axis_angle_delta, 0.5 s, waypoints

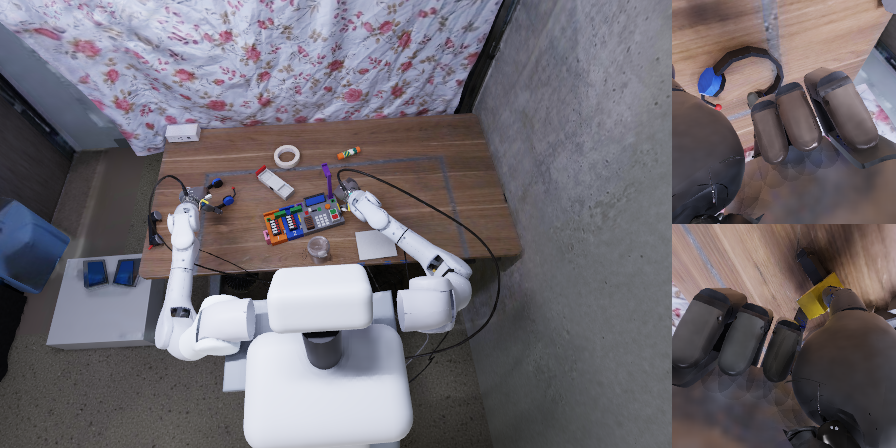R 576 -95 44, 17 -28 -95, -96 -25 -10, 20, tips -43 -140 235, -43 -171 239, -20 -140 138, -1 -142 133, 16 -149 128. L 564 438 87, 0 0 -100, 81 59 0, 76, tips -95 120 213, -97 211 218, -43 152 124, -25 150 119, -8 162 112. Camera -192 -21 1305, 47 -1 -88, -6 -100 -1

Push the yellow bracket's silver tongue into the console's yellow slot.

right position: -0.3 1.6 0.1; rotation: 0.62 -0.24 0.74 0.4; gripper: 0.0; ring: 0.0 0.0 0.0
left rotation: -0.39 -0.40 -0.83 0.1; gripper: 7.7; thumb: 0.0 0.0 0.0; index: 0.0 -0.1 0.0; little: 0.0 0.0 0.0
